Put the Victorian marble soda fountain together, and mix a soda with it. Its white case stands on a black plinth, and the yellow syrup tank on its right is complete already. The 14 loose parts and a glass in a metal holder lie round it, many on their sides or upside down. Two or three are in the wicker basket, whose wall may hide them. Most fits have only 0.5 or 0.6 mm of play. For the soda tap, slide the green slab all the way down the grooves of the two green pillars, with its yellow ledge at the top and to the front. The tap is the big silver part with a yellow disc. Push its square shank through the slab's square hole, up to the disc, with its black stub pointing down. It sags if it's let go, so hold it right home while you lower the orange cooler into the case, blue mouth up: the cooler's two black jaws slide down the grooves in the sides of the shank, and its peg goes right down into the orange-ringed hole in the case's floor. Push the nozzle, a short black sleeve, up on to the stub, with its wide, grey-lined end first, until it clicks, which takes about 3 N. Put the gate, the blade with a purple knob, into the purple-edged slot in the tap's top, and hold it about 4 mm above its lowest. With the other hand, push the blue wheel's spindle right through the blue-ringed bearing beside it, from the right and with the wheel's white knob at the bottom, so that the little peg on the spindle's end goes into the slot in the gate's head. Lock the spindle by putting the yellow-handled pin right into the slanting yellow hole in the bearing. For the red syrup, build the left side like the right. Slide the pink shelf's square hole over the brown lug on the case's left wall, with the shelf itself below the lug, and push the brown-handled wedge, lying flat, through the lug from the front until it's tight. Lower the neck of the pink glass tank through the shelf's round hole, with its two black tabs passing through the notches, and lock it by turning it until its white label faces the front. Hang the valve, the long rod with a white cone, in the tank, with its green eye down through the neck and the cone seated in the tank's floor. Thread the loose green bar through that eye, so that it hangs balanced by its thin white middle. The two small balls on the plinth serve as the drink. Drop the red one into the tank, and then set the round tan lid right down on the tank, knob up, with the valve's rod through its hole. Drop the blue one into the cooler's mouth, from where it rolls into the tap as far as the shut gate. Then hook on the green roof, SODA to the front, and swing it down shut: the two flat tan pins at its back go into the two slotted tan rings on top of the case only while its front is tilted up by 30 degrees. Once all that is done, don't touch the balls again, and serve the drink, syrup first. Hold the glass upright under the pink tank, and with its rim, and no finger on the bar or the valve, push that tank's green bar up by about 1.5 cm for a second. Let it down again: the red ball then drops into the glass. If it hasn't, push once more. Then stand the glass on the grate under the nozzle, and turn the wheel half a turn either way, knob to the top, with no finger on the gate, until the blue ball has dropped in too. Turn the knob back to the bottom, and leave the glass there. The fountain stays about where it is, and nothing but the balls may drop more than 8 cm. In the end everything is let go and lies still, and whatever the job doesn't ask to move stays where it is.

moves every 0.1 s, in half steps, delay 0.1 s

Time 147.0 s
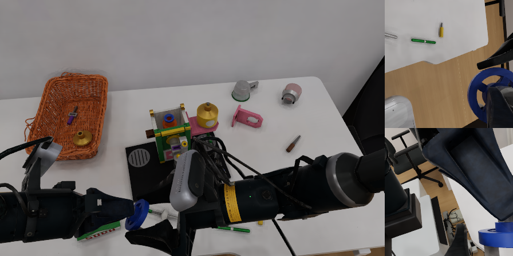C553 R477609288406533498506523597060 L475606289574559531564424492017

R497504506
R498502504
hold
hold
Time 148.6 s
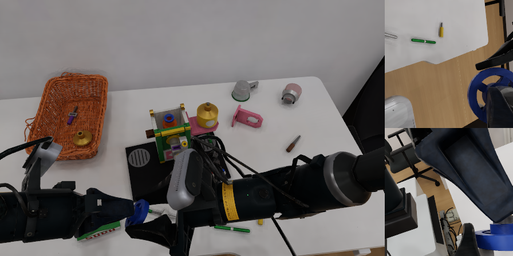C553 R476609289406534499507522597050 L475606289574559531564424492018

L494494497500500500507
L486488497
L475478489
L465470484
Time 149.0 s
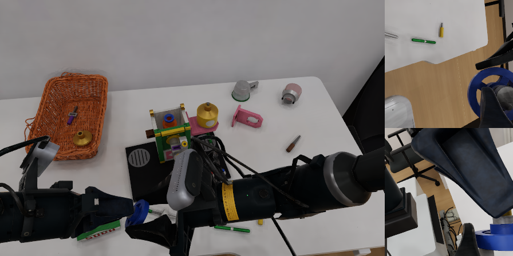C553 R476609289406534499507522597050 L473605288574559531564423493027

L467472485
L475476485
L485484492
L492490497
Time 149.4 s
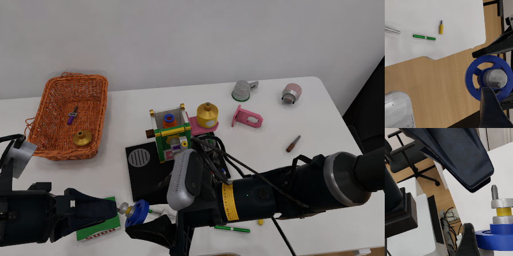C553 R476609289406534499507522597050 L469601286575559531563423494027

L496492500
L498494502
L498494502
L498494502
L498494502
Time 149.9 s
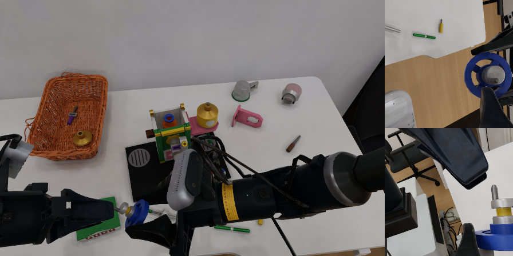C553 R476609289406534499507522597050 L468601286575559531564423493027

hold
hold
hold
hold
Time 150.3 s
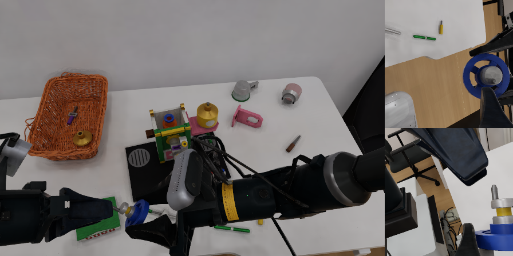C553 R476609289406534499507522597050 L468600286574559531564424492027

R505514511506502497490 L492506517499500506500
R510528521511504491490 L482512534499498512500
R527556547526506481490 L462526573497496526500
R543582571537508472490 L443544605494492538500
R567588591550510465490 L426556631497490544500
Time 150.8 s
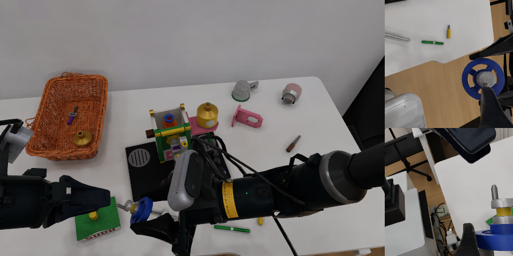C553 R478614293408539503509514599050 L465601292570565530569429491027

R582584599556510462490 L417564638497490546500
R594566606560508462490 L414566636499492544505
R599552609562506464490 L414568634501492544505
R599536615564504462490 L412572632502492542505
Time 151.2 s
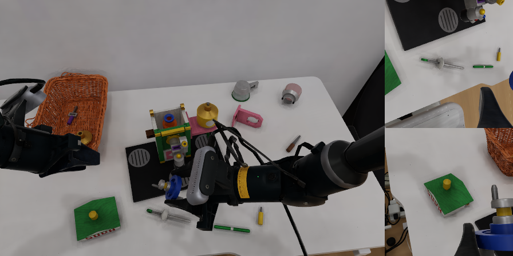C553 R491625310417552522514481597050 L453611314551580531585447495030

R599526617566502463490 L410574631504494543500
R582526621567496459490 L410578627506496541500
R567528630567492459490 L411580626508496539500
R531542628559484458490 L411582624510498537505
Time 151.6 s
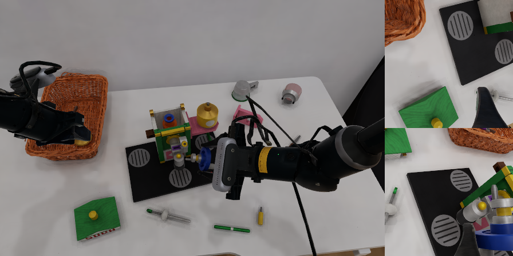C553 R505630330428556541506445584050 L439622335532589532594467496033

R506556621550480459490 L409584623510498537505
R487554585534482467490 L409588619512500537500
R481546552521484476490 L411592618512500537500
R488526523509492487490 L414596614514504536500
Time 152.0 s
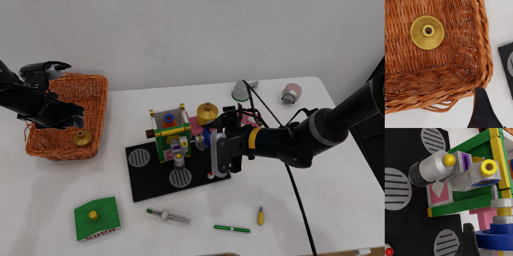C553 R506638348435558549484426566050 L425637354514592536599487495038

R493512509505496494490 L416598612515504534500
R496504502 L419600604517506534500
L421602598517508532500
L440582576515508526500
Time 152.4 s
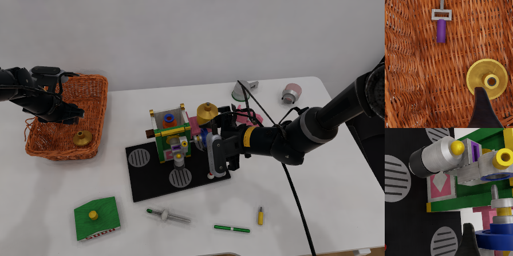C553 R506641350436559549480426564050 L412654371498591541599506491038

L456562556514506520500
L478530534511504509500
L492510523508502505500
L498500516506502503500
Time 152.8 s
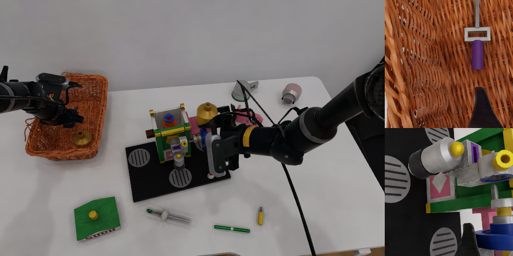C553 R505641350436559549480425563050 L405665377491589545598516488038

L499498512
L501502506
L501504506
L501502506
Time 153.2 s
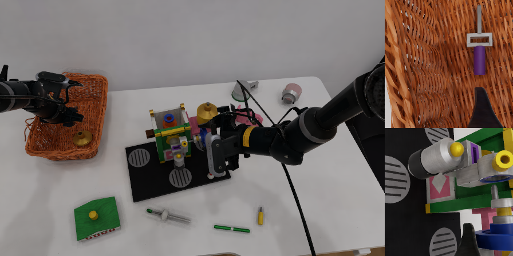C553 R505641350436559549480425563050 L405664379491589546598516488038

L500502504
hold
hold
hold
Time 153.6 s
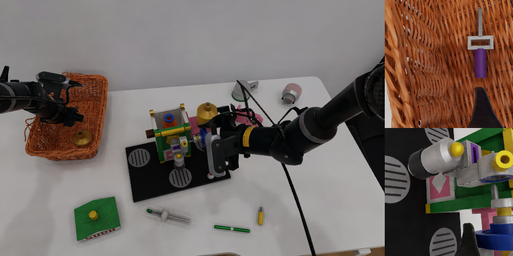C553 R505641350436559549480425563050 L405664379491588547598517488038

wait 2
L504502502500492498500
L506504505500484496500
L507508511503464494512
L514510518503450492512
